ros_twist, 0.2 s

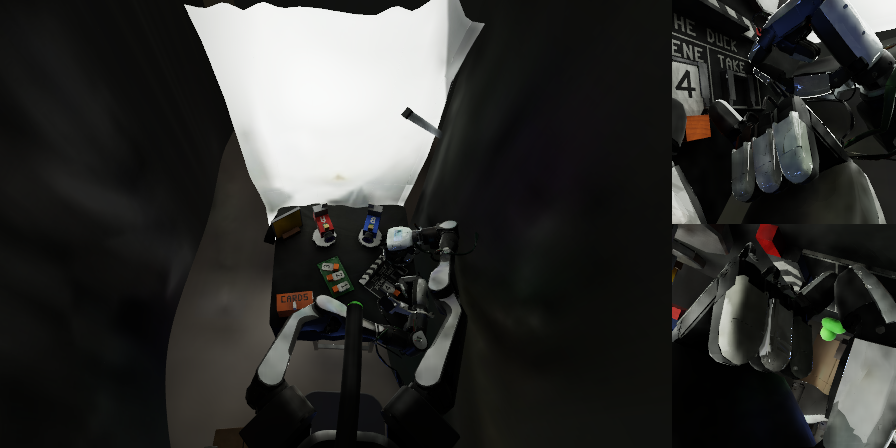R 468 -177 15, -61 23 -76, -30 -95 -4, 0, tips 35 81 60, 34 58 66, 21 72 4, 37 72 -9, 51 70 -22. L 359 -166 22, 32 40 -86, 80 -61 2, 24, tips 27 -97 81, 26 -47 83, 14 -73 20, 29 -74 7, 44 -78 -6. Camera -118 18 1182, 54 2 -84, 1 -100 -1

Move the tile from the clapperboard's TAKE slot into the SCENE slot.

right_twist: {linear: {x: 0.000, y: 0.000, z: 0.000}, angular: {x: 0.00, y: 0.00, z: 0.00}}
right_gripper: {position: 0.000}
right_thumb: {thumb_x: 0.000, thumb_y: 0.000, thumb_z: 0.000}
right_index: {index_x: 0.000, index_y: 0.000, index_z: 0.000}
right_middle: {middle_x: 0.000, middle_y: 0.000, middle_z: 0.000}
right_ring: {ring_x: 0.000, ring_y: 0.000, ring_z: 0.000}
right_little: {little_x: 0.000, little_y: 0.000, little_z: 0.000}
left_twist: {linear: {x: 0.008, y: 0.004, z: 0.015}, angular: {x: 0.00, y: -0.01, z: 0.01}}
left_gripper: {position: 0.031}
left_thumb: {thumb_x: 0.000, thumb_y: 0.000, thumb_z: 0.000}
left_index: {index_x: 0.000, index_y: 0.000, index_z: 0.000}
left_middle: {middle_x: 0.000, middle_y: 0.000, middle_z: 0.000}
left_ring: {ring_x: 0.000, ring_y: 0.000, ring_z: 0.000}
left_little: {little_x: 0.000, little_y: 0.000, little_z: 0.000}
